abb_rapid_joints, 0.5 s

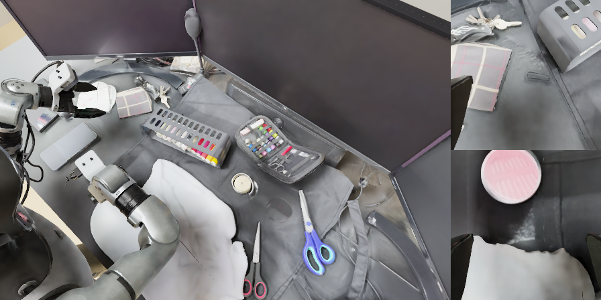R joints -81 -3 60 -1 78 73 -20, 169 138 66, 5 51 -86, 99 -11 -1, 68. L joints -22 55 36 -26 -6 81 -67, 289 282 179, 74 -30 -60, -37 -93 1, 82. Camera 177 -276 781, 33 31 -89, 67 -74 -1
T_ROB_R: MoveAbsJ [-81.0,-2.5,60.1,-0.8,77.6,73.2,-19.5], vmax, fine, tool0;
T_ROB_R: g_MoveTo 68.0;
T_ROB_L: MoveAbsJ [-22.4,54.7,36.0,-25.6,-6.0,81.1,-66.8], vmax, fine, tool0;
T_ROB_L: g_MoveTo 81.8;

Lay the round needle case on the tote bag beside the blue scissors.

T_ROB_R: MoveAbsJ [-87.8,7.2,64.8,12.4,71.4,68.5,-10.1], vmax, fine, tool0;
